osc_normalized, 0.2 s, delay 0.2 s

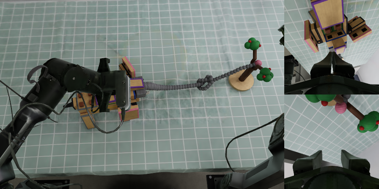R 424 -500 207, 45 -19 -87, 70 68 22, 38. L 281 47 224, 22 -44 -87, 97 -2 25, 0. Camera 3 -12 856, 38 -1 -93, -3 -100 0

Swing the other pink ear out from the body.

[0.000, 0.000, 0.000, 0.000, 0.000, 0.000, 0.23, -0.024, 0.012, -0.136, -0.003, 0.002, 0.004, 1.00]
